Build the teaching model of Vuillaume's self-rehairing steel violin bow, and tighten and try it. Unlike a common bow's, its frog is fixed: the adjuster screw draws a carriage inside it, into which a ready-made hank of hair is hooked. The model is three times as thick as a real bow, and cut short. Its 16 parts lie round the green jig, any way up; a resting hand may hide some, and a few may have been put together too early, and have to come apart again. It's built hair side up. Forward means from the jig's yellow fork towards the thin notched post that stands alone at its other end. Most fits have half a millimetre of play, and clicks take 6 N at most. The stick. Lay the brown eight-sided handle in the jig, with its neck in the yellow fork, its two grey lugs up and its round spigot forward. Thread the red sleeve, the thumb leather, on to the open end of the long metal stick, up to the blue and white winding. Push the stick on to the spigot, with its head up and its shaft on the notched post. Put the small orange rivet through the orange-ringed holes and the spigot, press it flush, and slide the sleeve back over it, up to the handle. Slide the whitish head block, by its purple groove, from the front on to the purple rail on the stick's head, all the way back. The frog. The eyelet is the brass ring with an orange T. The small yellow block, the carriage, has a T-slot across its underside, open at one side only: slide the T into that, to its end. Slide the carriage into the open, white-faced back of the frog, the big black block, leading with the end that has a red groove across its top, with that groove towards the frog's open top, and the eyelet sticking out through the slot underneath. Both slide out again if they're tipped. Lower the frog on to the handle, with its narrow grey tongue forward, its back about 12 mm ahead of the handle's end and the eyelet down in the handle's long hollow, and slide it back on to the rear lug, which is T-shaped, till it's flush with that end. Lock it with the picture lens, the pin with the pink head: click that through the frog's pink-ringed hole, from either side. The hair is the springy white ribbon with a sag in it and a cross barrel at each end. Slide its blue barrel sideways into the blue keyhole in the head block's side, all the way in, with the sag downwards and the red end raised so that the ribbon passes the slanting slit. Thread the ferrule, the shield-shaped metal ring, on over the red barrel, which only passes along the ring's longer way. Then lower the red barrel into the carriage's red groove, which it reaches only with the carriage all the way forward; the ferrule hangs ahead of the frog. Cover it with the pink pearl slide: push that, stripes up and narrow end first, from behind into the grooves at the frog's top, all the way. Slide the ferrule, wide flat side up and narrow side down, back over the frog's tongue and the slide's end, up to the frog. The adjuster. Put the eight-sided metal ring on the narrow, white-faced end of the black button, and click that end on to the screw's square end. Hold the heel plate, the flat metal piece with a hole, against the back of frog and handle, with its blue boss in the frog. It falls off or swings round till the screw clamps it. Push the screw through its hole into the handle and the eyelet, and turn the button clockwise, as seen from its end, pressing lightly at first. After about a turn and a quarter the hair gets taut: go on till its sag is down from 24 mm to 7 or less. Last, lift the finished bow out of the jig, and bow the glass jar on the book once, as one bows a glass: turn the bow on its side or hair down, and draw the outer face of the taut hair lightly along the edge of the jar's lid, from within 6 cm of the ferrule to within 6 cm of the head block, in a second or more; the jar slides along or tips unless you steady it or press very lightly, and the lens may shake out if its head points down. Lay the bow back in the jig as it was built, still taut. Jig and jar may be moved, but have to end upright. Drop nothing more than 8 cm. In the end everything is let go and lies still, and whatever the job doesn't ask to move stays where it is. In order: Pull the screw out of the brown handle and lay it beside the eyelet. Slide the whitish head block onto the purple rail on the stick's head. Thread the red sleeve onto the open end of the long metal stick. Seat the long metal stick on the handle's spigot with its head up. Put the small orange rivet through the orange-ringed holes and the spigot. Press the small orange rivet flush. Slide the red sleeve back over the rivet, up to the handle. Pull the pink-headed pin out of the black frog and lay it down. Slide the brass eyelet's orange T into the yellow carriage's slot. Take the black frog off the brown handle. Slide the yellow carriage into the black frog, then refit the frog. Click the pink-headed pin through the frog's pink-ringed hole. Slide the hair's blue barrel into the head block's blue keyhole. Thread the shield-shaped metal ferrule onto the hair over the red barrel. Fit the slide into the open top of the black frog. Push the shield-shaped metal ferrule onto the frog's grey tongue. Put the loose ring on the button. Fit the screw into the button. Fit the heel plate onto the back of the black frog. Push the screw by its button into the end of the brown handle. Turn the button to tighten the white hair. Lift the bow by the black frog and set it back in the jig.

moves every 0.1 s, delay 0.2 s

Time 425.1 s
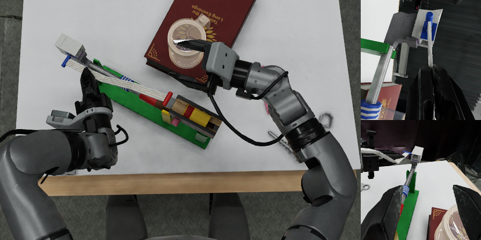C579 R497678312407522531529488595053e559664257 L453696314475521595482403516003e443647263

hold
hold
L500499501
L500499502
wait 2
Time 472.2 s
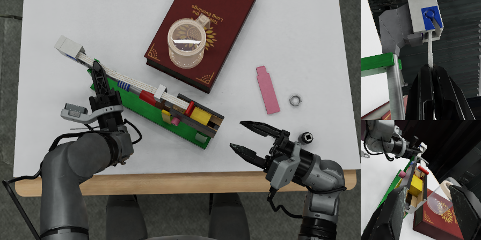C579 R525687279409503542533442575045e556686216 L456702320474492596518402496002e457663263

hold
hold
hold
hold
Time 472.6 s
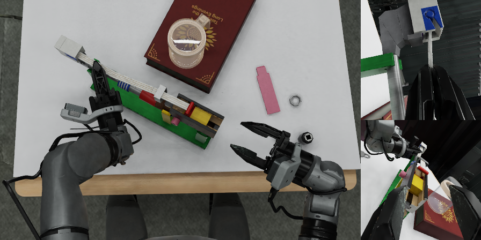C579 R526687279409503542533443575045e556685216 L456702320474492596519402497002e457663263

hold
hold
hold
L500501500501500501499
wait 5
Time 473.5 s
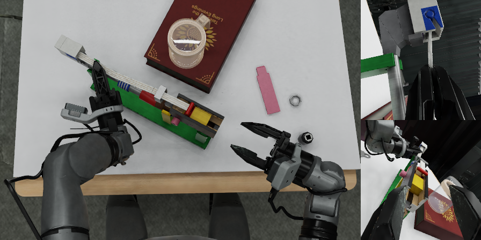C579 R526688279409503542533443575045e556685216 L456702320474491596520402496002e457664263

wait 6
L499501499500501501499
L499501499501501502499
hold
hold
hold
hold
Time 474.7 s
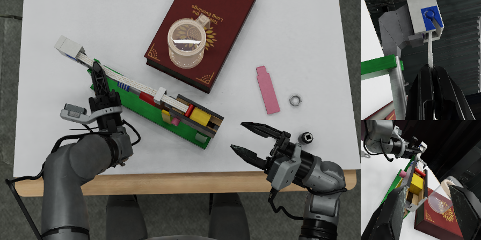C579 R526688279409503542533443575045e556685216 L455702320475489596522403495002e457665262

L500502500501500502499
L500503500502499504499
L499502500502499504499
hold
hold
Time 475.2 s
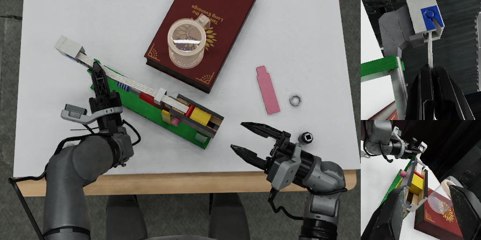C579 R526688279409503542533443575045e556685216 L455703320475486596525403492002e458666262

hold
hold
L500501500499500500514
L500501500499500500508
hold
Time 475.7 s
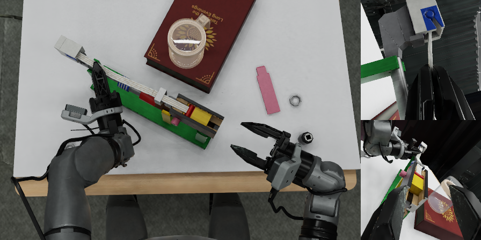C579 R526688279409503542533443575045e556685216 L455703320475486596525403493004e458667262

L498496501
L498497501
L498497501
L498497501
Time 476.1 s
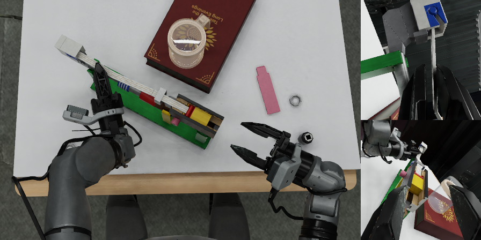C579 R526688279409503542533443575045e556685216 L456704319476488596525403494010e459667262

L498497501
L498497501
L498497501
L498497501
L498497501
L498497501
L498497501
L498497501
L498497501
L498498501
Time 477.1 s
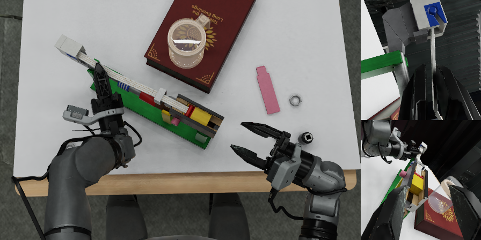C579 R526688278409503542533443575045e556685216 L456704319476488596525403494010e459667262

L498498501
L499498501
L499498501
L499498501
L499498501
L499498501
L499498501
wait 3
R504506503495506500500 L505501495499506500500
R509512506490511500500 L511503491498512501500
R512516508487515499500 L518507487496516501500
R514516510487516499500 L521508486495518501500
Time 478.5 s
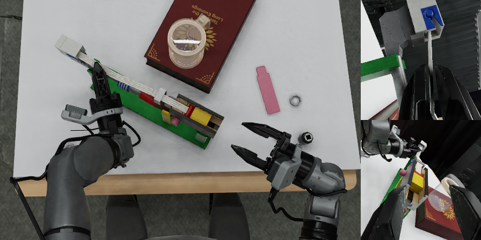C579 R527690279412505547538448576045e556685214 L456703318480488597525404493010e457666262

R515517510487516499500 L514506490496512501500
R517518510486516499500 L508504494498506500500
R518519509486517499500 L504503498
R518519508486517500500 L503502499
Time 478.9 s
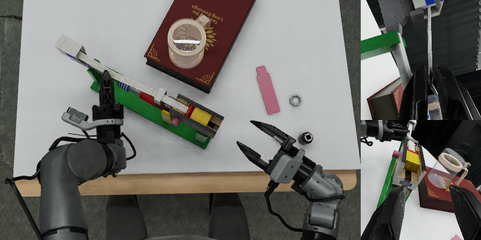C579 R532696282422515561552460576045e555685210 L461705315494491599526404493010e456664262

R518520509486517500500 L503502498
R519521509486516499500 L502503498
R520522509486516499500 L502503498
R520522508486517499500 L502502498
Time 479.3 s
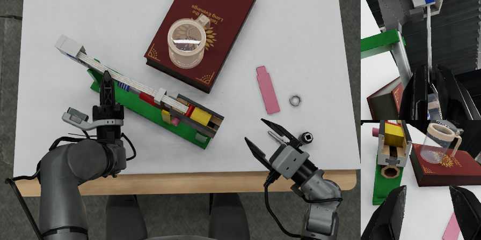C579 R537703285435526572566473570045e553685208 L461704315494491599525404492010e456664262

R520523509486517499500 L502503498
R519523509486517499500 L502503498
R519523510486517499500 L502503499
R518524510485516499500 L502503499
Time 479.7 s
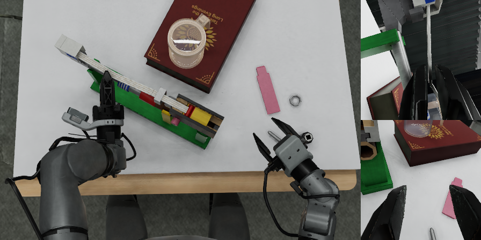C579 R543710287448538577578483561045e552686209 L461705315494491599525404492010e456664262

R517524511485516499500 L502503498
R516526511485516499500 L502503498
R514527509485516499500 L502503498
R512525508487513499500 L502503498
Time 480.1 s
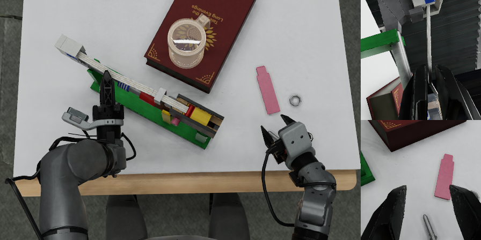C579 R550718292465552578589493544045e551687214 L461704315494491599525404492010e456664262

R509521507489511499500 L502503498
R506513504493506499500 L502503498
R504510503495505499500 L502502498
R503509504495505499500 L502502499
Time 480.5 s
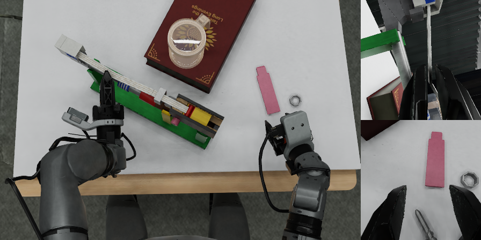C579 R553725295476562574595498532045e550688219 L461705315494491599525404492010e456665262

R503508506495505499500
R503508505496504499500
R503508504496504499500
R502508504496504499500
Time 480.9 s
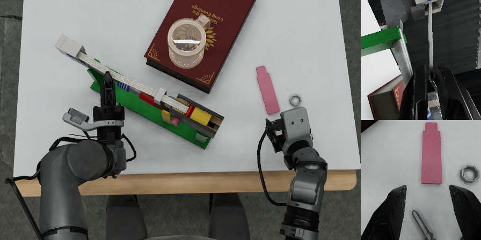C579 R554728296480566572596500527045e549689222 L462705315495491599525403493010e456665262

R502507505496504499500
R502504504498503499500
R501501502
R501499502
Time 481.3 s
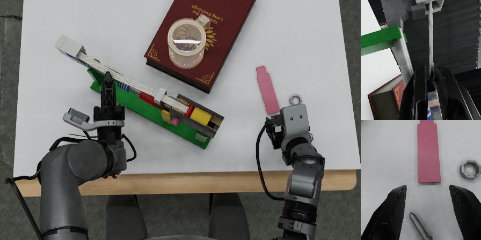C579 R555731297483569570597501523045e549689224 L462705315495491600525403493010e456665262

R501499502
R500498502
R500498502
R500498502
R500498502
R500498503
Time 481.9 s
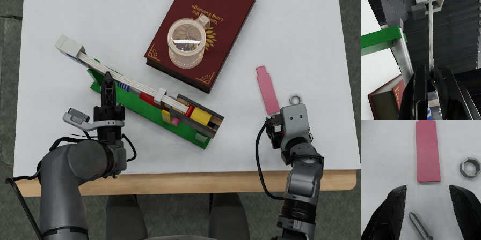C579 R555731297483570570598501522045e548689224 L462705315495491600525403493010e456665262

R500498503
R500498502
R500498503
R500498503
R500498502
R500498503
R500498503
R500498503
R500498503
R500498502
R500498502
R500498502
R500498502
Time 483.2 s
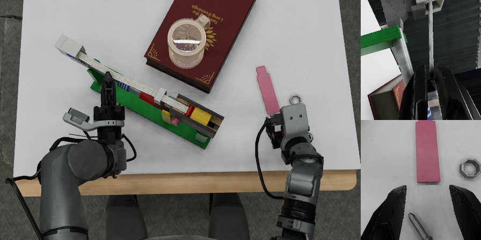C579 R555731297484570570598501522045e548689225 L462705315495491600525403493010e456665262

R500498502
R500498501
R500498501
R499503507500499500500
R498508511500498500500
R499511512
R500511509500498499500
R500507506
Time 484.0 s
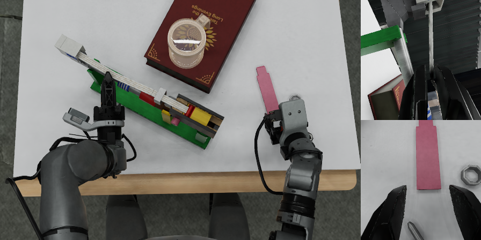C579 R555733300483569570597501523045e548689228 L462705315495491600525403493010e456665262

R499506505
R498505505
R498505506
R498505506
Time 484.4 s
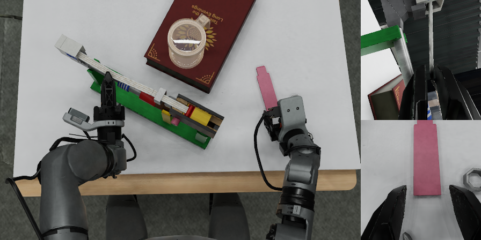C579 R555735302483569570597501524045e548688231 L462705315495491600525403493010e456665262

R498505505
R498504505
R499502503
R499500502
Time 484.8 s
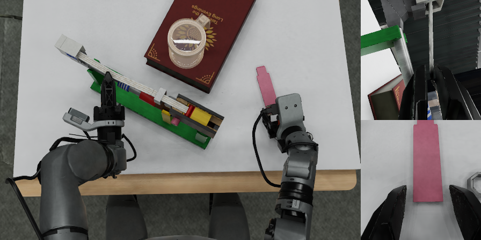C579 R554737304482569570597501524045e548688233 L462705315495491600525403493010e456665262

R499499502500499499460
R499499502500499499460
R499499502500499499469
R499499501500499500470
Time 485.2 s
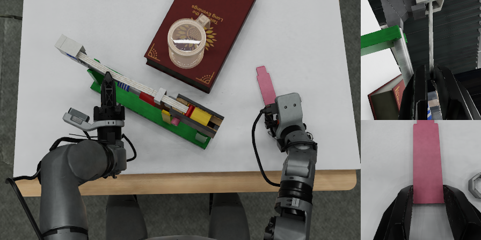C579 R554737304483569570597501524031e548688233 L462705315495491600525403493010e456665262

R500499501500499500470
hold
hold
hold
hold
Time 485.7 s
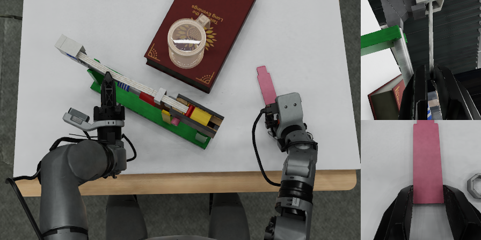C579 R554737304483570570597500524031e548688233 L462705315495491600525403493010e456665262

hold
R498500501
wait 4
R500487500 L499507493493499495536
R500475500 L498515485487497490536
R502467490506499503490 L497519481484495487523
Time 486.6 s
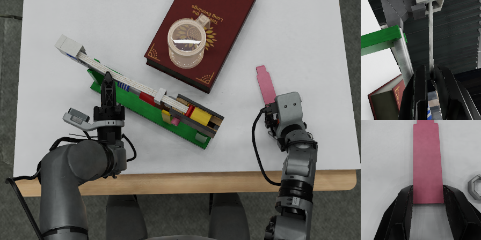C579 R554737304482570569597500524031e548688232 L462706315495493600524403494023e455664262

R505466479511499507490 L498525479481493486506
R505471480513499508490 L499515485488494489500
R503466484516498509490 L499512487490493489500
R502465481517498510490 L499512486490491489500
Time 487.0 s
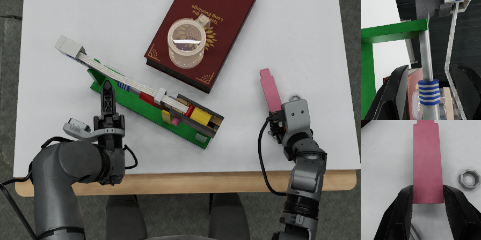C579 R555727298478564574597503526031e549688224 L461711309490511599510401512046e453662263

R503469482514498508490 L498511487490492490500
R503466482515498508490 L499511486491491489500
R502465479516497508490 L500511486491490488500
R503468478514497508490 L501510487492490489500
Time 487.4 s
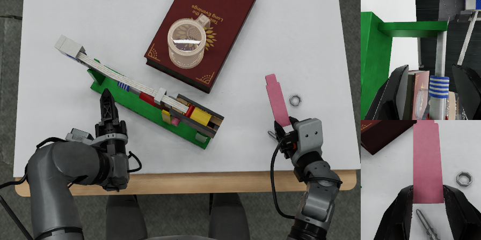C579 R555718291469548582595509530031e549688213 L461715305483523596498403523046e451662262

R501466478514496507490 L501510487493492488500
R500465476514496507490 L501510486493494486500
R499465475514496507490 L502509487493495486500
R498464476514495507490 L504507489493498485500
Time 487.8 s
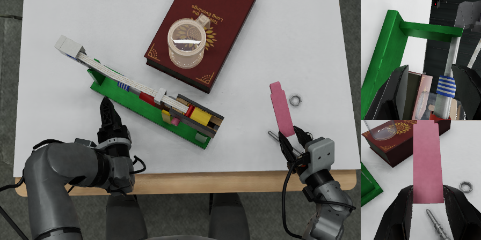C579 R555709284462534586592512536031e548687206 L460718301478532592485406529046e450662262

R496464474513494506490 L505506489494499485500
R496463472512493506490 L506505489494500484500
R498474481508496504490 L507504492496501489500
R496474481506495504490 L506503493496500489500
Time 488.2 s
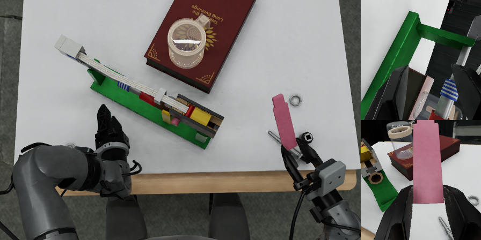C579 R552696275452515586587513547031e547684199 L460721297481543588467413536046e446661261

R492472478506493504490 L506503492496500487500
R489467473506491505490 L506504491495499485500
R493475481504493503490 L506503493496500488500e496495500
R490476482501491502490 L507502493496499488500e496494500
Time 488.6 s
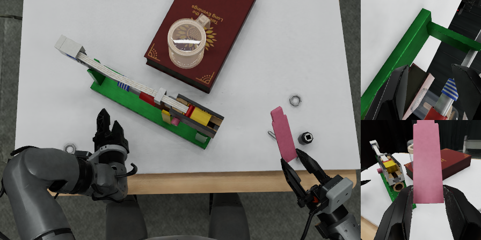C579 R549687268443505582582514556031e547681194 L461722295487549586456419540046e443659260

R485475480498489503490 L506503491494499486500
R482473478497488503490 L505503490494498485500
R478475481493486503490e518478486 L507502490494498482500
R475477484490484503490e525476490 L510502489493498479500
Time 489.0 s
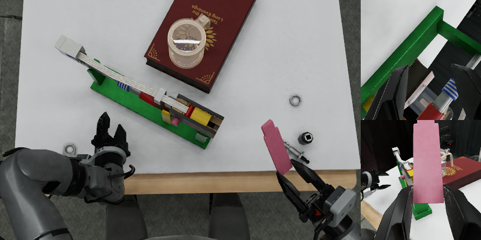C579 R544678262432503574573516566031e550677191 L462723293493555583444429542046e440658258

R474483489486484503490 L511501489493497476500
R475487493484486504490 L513500490493497476500
R476494497481487503490 L513498490493497476500
R477498500481488503490 L513497491493497475500
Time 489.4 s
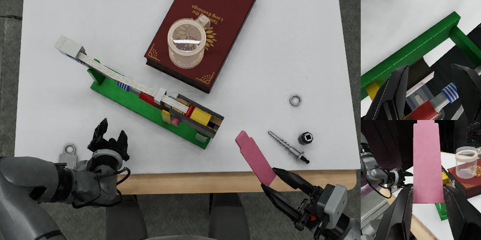C579 R534672259418511556557527578031e559671191 L464724289503563578427448545046e435657255

R478502503480488503490 L513496491494497475500
R479506504478489504490 L513495492494497475500e491498492
R480510506477490504490 L514494493494497476500e493498492
R481512508476491504490 L511495492493496476500
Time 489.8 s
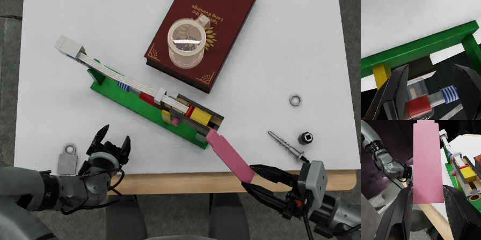C579 R526671260410518540544541579031e568668199 L466724287516566574416470545046e431656251

R481515510476491504490e513495543 L509494492493496476500
R481518511475491504490e508497544 L510492495493496476500
R481521514475492505490 L510491496493497476500
R481523516474492505490 L510491496493497476500
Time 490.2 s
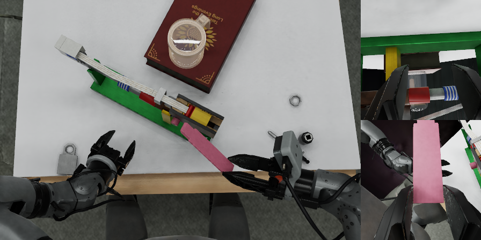C579 R517675265405524520531563571031e574668218 L470722283534565568410501544046e427656248

R481527518474492504490 L510491496494497476500
R481529519474492503490 L510490497494497476500
R490522512482496502490 L509489498493498477500
R499514504490499500490 L508488498493499477500
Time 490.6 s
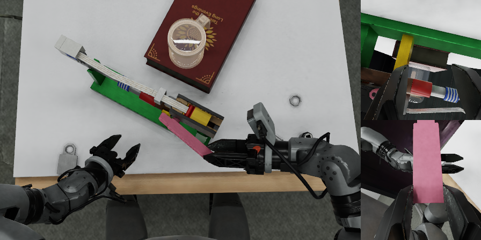C579 R510681271402521504520579558031e572669232 L473720281548560563413527541046e426657245

R503504500496501500490 L508489497493500477500
R502499501 L508489497493500477500
R502497502 L508487498493501477500
R502497502 L508487498492502478500
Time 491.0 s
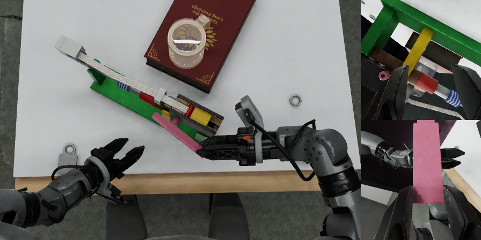C579 R508686273403522498519586548031e569671238 L477717279566549557426555538046e425657243

R501496502 L508487498491503478500
R501496503 L509487497491503478500
R501496503 L510487497491505478500
R502496502 L511485497491506478500
